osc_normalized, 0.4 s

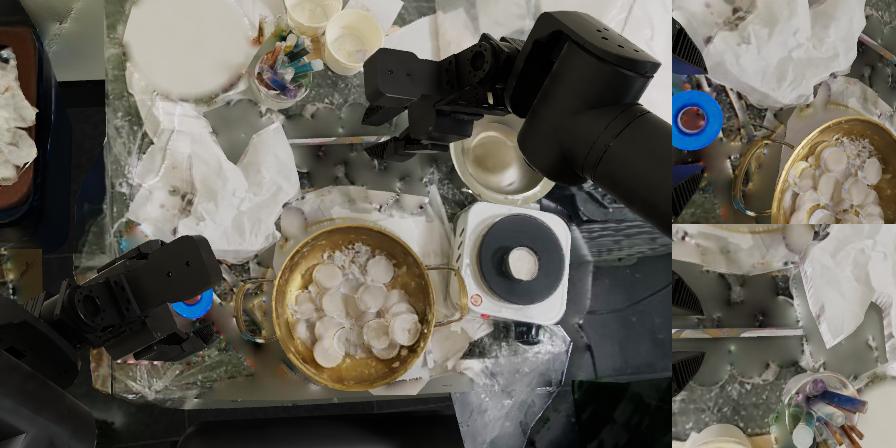R 439 -16 22, -1 37 -93, 100 5 1, 30. L 248 206 33, 20 -47 -86, -92 -40 0, 74. Camera 160 190 877, 19 -17 -97, -3 -99 17

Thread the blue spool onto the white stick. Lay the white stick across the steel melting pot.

[-0.002, 0.002, -0.037, 0.001, 0.002, 0.010, 0.64, 0.004, -0.013, -0.048, 0.004, -0.002, -0.002, -0.19]
